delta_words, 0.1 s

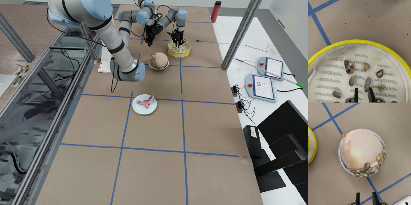R -32 784 1151, 0 100 0, -56 0 -83, 27. L 227 932 1334, 0 100 0, -85 0 53, 22. Camera 995, 0 82 58, 100 0 0

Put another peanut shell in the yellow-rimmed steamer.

R right 0 open 1 L right 21 up 3 near 7 ccw 21 open 1
